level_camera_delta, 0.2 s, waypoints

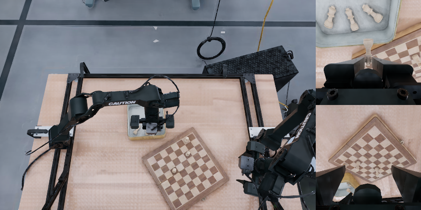R 307 867 107, -36 93 9, -22 0 -97, 79. L -20 962 276, 3 92 -39, 100 -3 0, 13. Camera 1069, 0 92 39, 100 0 0

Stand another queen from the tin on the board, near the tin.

R500500500500500500501 L511500468480498499487
